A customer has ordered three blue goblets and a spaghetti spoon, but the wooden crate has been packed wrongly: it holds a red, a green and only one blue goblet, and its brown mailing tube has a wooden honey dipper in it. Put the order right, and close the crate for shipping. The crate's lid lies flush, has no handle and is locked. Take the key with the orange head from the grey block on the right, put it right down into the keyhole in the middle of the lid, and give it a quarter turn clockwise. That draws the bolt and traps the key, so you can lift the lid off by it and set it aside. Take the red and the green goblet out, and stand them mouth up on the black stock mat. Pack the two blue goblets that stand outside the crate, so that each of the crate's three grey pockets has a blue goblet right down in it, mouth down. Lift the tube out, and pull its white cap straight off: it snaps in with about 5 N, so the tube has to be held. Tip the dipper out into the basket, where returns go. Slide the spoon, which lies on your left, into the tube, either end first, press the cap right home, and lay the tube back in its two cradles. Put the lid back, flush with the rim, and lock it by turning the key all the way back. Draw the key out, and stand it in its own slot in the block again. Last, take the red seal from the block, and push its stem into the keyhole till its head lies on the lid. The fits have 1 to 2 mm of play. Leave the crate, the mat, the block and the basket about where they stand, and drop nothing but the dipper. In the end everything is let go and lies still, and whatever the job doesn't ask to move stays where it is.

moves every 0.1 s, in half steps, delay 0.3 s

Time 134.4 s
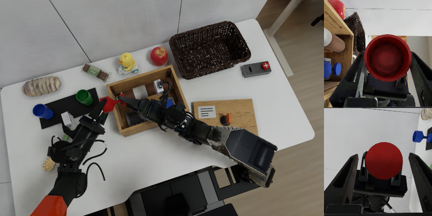C575 R466662302407494536497600510061 L457662300548500588499400501050

L447510508491498527490
L451506513491498533490
L453506516491500535490
L453508516488500536490
L452510518488498536490
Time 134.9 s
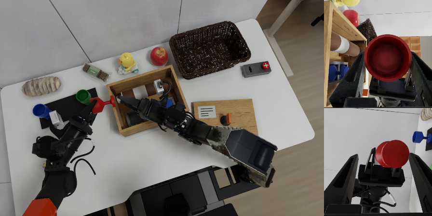C575 R466662302407494536497600510061 L447665301547514587518402506050

L452510518491498535490
L451514520489498534490
L452514518487498534490
L452510518489498534490
L452510518490498537490
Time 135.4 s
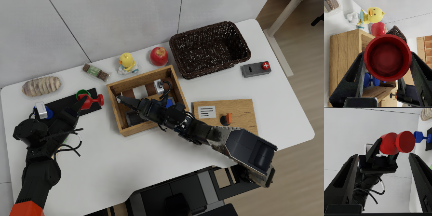C575 R466662302407494536497600510061 L436668305539536585549414513050

L454512519488500536490
L455514517489500534490
L452514518489498534490
L453514516488498536490
L455512517488500536490
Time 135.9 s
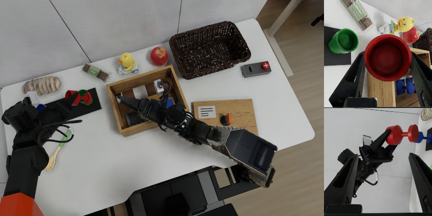C575 R466662302407494536497600510061 L425671309524554581575437520050

L456514517489500534490
L456514517489500534490
L458514518488502536490
L458514518488502536490
L458514518489500534490
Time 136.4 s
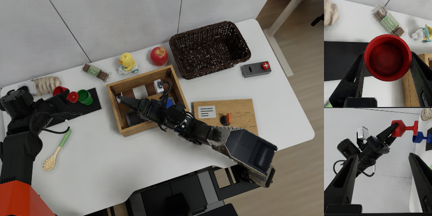C575 R466662302407494536497600510061 L413675313504566575591467525050

L464528513491500528490
L473540512492500525490
L485550506495500515490
L497556501
L501550496
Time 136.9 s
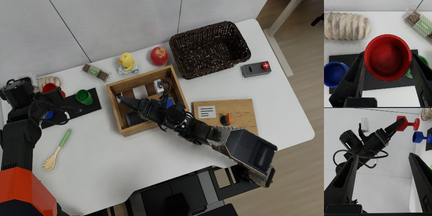C575 R466662302407494536497600510061 L402679317483570570596497527050

L499538496
L499530496
L499518496
L501516498
L501518498
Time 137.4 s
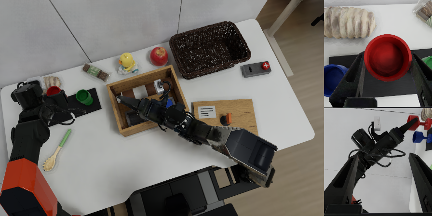C575 R466662302407494536497600510061 L402690318482571569596499526050

L501520496
L501522496
L501520498
L499516497
L499510496
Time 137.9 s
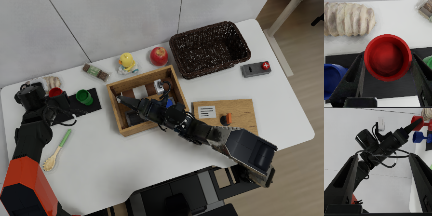C575 R466662302407494536497600510061 L402692318482570569596499526050

L501506496
L501504496
L501504498
L501504498
hold
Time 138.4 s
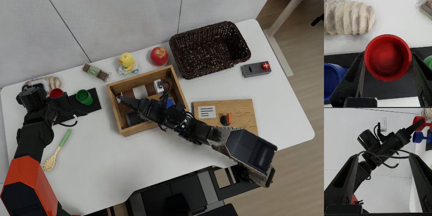C575 R466662302407494536497600510061 L402694318482571569597499526050

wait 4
L499508497
L499514497
L499522497
L498522499
L496520499
L497520497
L496510499
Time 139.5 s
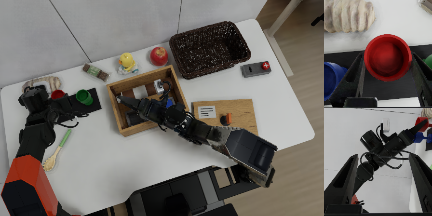C575 R466662302407494536497600510061 L402697318482570569597499526050

L498510499
L498512499
L498512499
L498512499
L497506501
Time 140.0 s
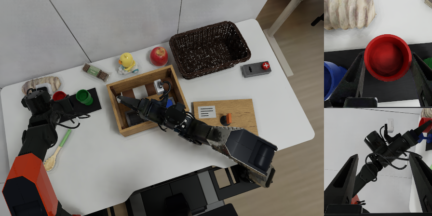C575 R466662302407494536497600510061 L402700317482570569597500526050

L498504499
hold
hold
hold
hold
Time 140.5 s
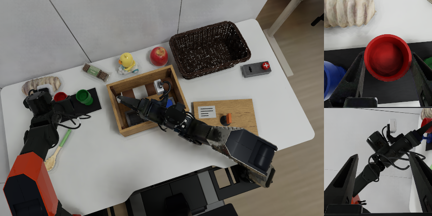C575 R466662302407494536497600510061 L402702317482571568597500526050

L498500499499500502519
L498500499499498502519
L500498500500500500516
hold
hold
hold
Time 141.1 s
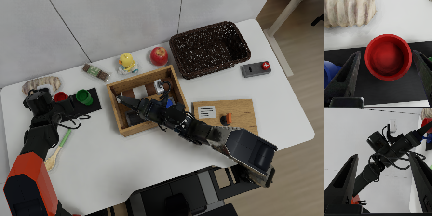C575 R466662302407494536497600510061 L402702317481571568597500526067

hold
L502488494
L504478489
L506460477
L506438468
L482444458504494501500
L461460453502490501500
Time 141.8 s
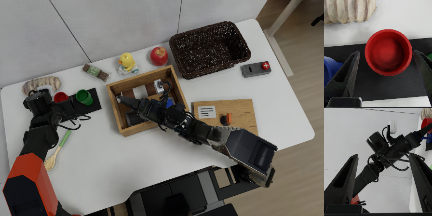C575 R466662302407494536497600510061 L402701315482572567597500526067

L467484466500492500500
L469498473498494499500
L466506476498494499500
L459504476500492500500
L469504479
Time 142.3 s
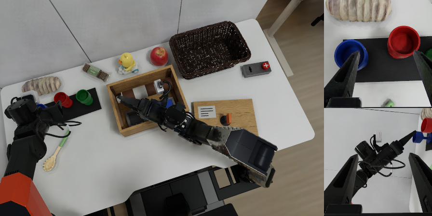C575 R466662302407494536497600510061 L397691307478570568595500531067

L476498484500496500500
L481498487
L485500489500498500500
L487500489500498500500
L487500489
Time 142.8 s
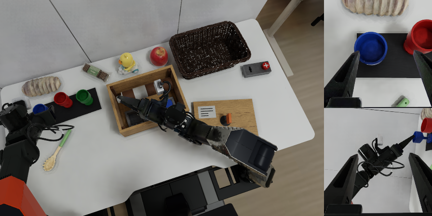C575 R466662302407494536497600510061 L389692302475571566594500535067

L488500492501498498500
L487500489501496498500
L492500493
L497500497
hold
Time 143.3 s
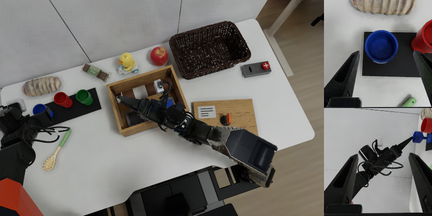C575 R466662302407494536497600510061 L386692300474571565593500537067

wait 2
L499512502
L498524506
L495534509
L494536511
L497536509
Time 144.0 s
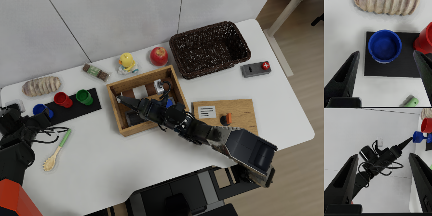C575 R466662302407494536497600510061 L385693301473570566593500538067

L498524506
L498516508498500499493
L496512511498500499493
L496514513500500500495
L496510513
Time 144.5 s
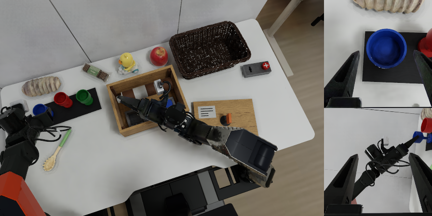C575 R466662302407494536497600510061 L384699302473571565593500538065

L499506510
L499506508
L497506509
L497502509
L500500506
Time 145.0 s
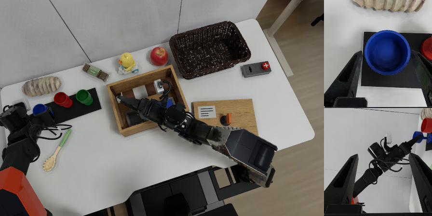C575 R466662302407494536497600510061 L384702304474571565593500538060

L501498504
hold
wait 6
L500500500500500500460
L500500500500502500460
L500500500500500500460
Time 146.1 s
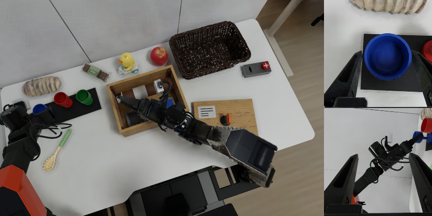C575 R466662302407494536497600510061 L383702305474571565593500538060

L500500500500500500460
L500500500499500502460
hold
hold
L502480501
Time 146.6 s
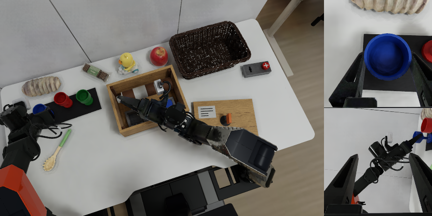C575 R466662302407494536497600510061 L383702305474571565593500538050

L503462499
L502426501
L500394500
L510388501508502494490
L521400499511502487490
L540440492510502476490
L552464490513502468490
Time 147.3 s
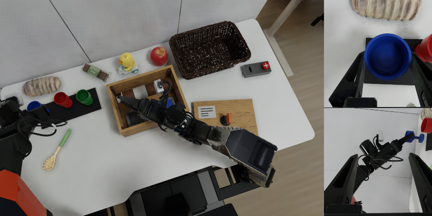C575 R466662302407494536497600510061 L384687305475572565593498537050

L559476486512502464490
L562478485512502464490
L563482483512502464490
L563482483514504465490
L562478485514504465490
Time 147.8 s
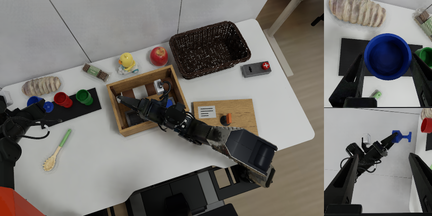C575 R466662302407494536497600510061 L396676304496569573588468535050

L562478485512502464490
L562480485514504465490
L563480483514504465490
L561482482512502464490
L563482483514504465490
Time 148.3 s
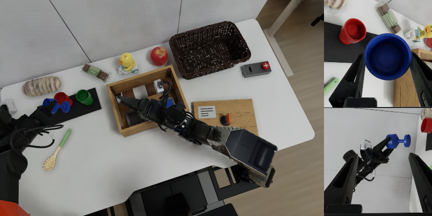C575 R466662302407494536497600510061 L412671301519556580572437528050

L563482483514504465490
L563484483511504466490
L563482483513504466490
L564482483514504465490
L563484481514504465490
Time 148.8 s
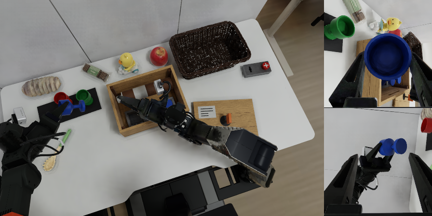C575 R466662302407494536497600510061 L426666298536538586547414519050

L556486483512504470490
L540492486508504482490
L532500492508502484490
L530504497506502481490
L528510497504502482490
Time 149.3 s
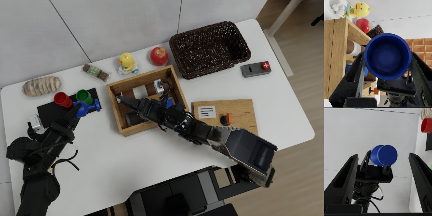C575 R466662302407494536497600510061 L439661296545517588521403508050

L522508497502500486490
L515510499501500490490
L515510501502500492490
L514512502503500491490
L515514501501502490490
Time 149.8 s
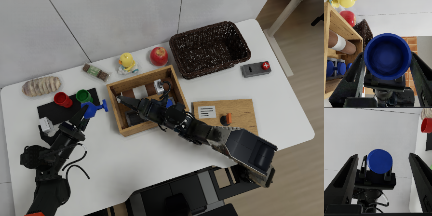C575 R466662302407494536497600510061 L445660295547506588508400503050

L512514502501500492490
L508510501
L504506499
hold
hold
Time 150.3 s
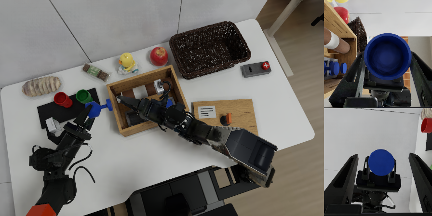C575 R466662302407494536497600510061 L448662296547500588501400500050

hold
R494500498
R489500496
R478502491499498502500
R472504489
R472510491
R481512494
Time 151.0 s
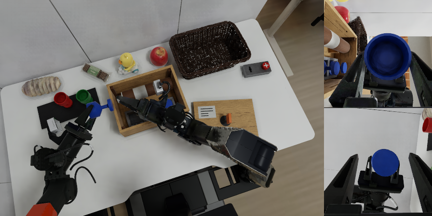C575 R465661301407492536496599510061 L448662296547501588501400500050

R484510497
R486508498
R482508496
R482508496
R484510497
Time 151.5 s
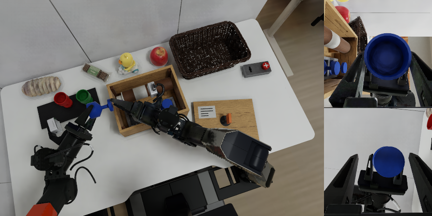C575 R461661299407492535495599510061 L448662296547501588501400501050

R486508498
R490508499499500497460
R496508501499500497460
R497506501500500500460
R497500501501500503461
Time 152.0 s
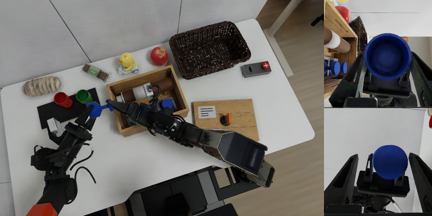C575 R458661298407493535496599510049 L448662296547501588501400500050

R497498501501500503461
R498498499500500500461
hold
hold
hold
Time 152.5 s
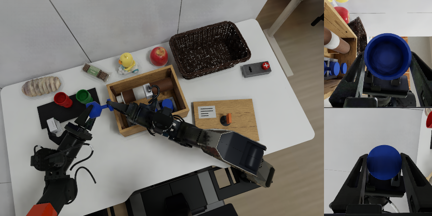C575 R458662298407494535497600509039 L448662296547500588501400500050

hold
L500502500498500499519
L500502500500500500519
L500500500500500500516
R501504503
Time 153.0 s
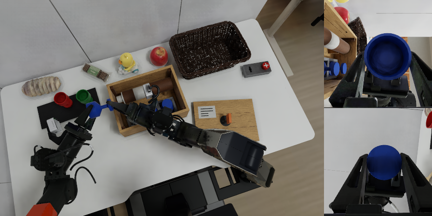C575 R457662298407494535497600509039 L448662296547501588500400500051

R501504503
R501504503
hold
R516500508
R530498512499500502490
R542500518504500495490
R549496518506500489490
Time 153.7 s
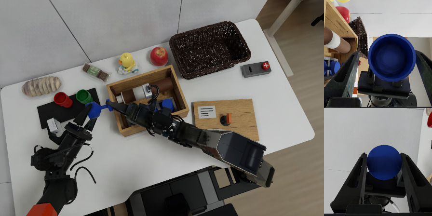C575 R458663298407494535497600509039 L448662296547501588500400501068

R540494513511500478490
R529494507516500470490
R520490502517498468490
R518486502516498470490
R518490502514498469490
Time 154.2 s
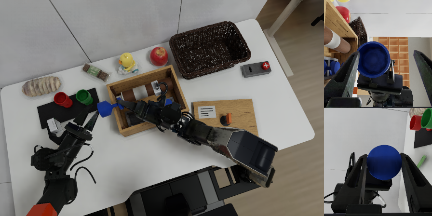C575 R466667301407508534515598516039 L448662296547501588500400501068

R518494502515498467490
R516494501517498468490
R515494501517498468490
R513500500516498465490
R511504499514498465490
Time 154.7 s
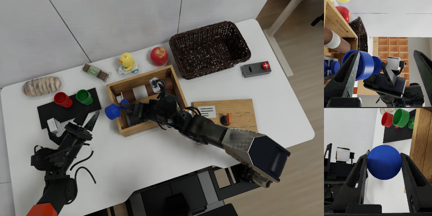C575 R470669300412533534544585530039 L448662296547501588500400501068

R507504498516498465490
R507508498516496465490
R508514496514496465490
R509514499514498465490
R505516497514496463490
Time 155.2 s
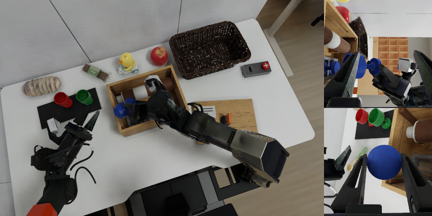C575 R474670301426554540567562541039 L448662296547501588500400501068

R505520497514496463490
R499534497512498462490
R492548498511498461490
R484560499509496465490
R482562498507498471490
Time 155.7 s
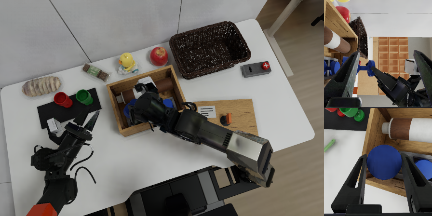C575 R478673301446569548582531548039 L448662296547501588500400501068

R485558499504500474490
R488542498502498482490
R490534499502498488490
R494528498504500489490
R496524494503500491490
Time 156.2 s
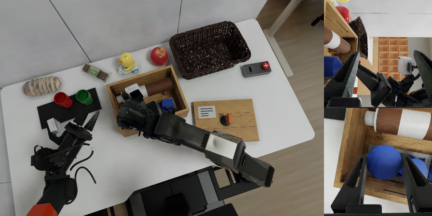C575 R475684301462577552586509550039 L448662296547501588500400501068

R494520494501498492490
R495522496501498490490
R496520499502498492490
R496518494
R497510491
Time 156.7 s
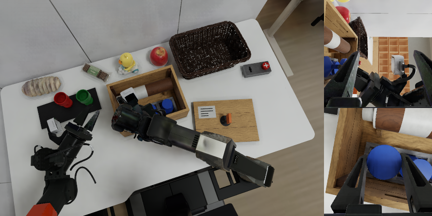C575 R474688301467578553586502550039 L448662296547501588500400501068

R498504493
R499502496
hold
hold
hold
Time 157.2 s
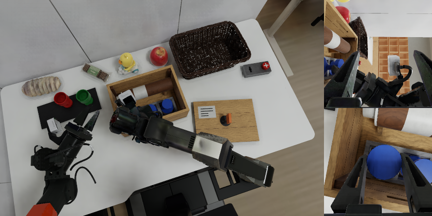C575 R473690300468578553586500551039 L448662296547501588500400501068

R501504496
R501506496
R500508494500502500490
R500508494
R500510494
R501512496
R501518498
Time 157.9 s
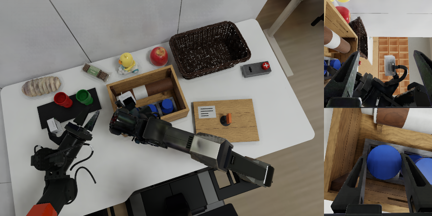C575 R473693300469578554586499550039 L448662296547501588500400501068

R501518498
R501514498
R501510498
R501510498
R501510498
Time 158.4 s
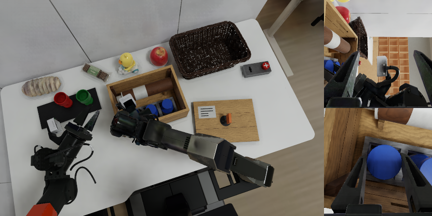C575 R473698299469579554586499551039 L448662296547501588500400501068

R501506498
R501504498
R499508497
R501506498
hold
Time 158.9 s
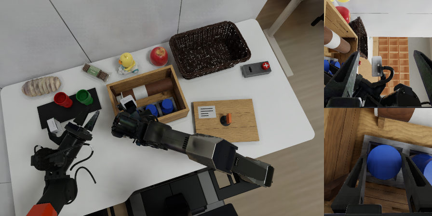C575 R473699299469578554586500551039 L448662296547501588500400501068

hold
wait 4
R500502500500500500514
R500502500500500500508
R498502499500500500506
hold
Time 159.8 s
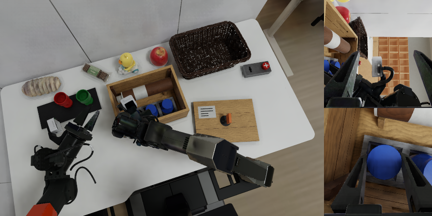C575 R473699299469578554586500550040 L448662296547501588500400501068

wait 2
R504490495
R508480488
R514460475
R519442466502498501500
R523442476504488501515
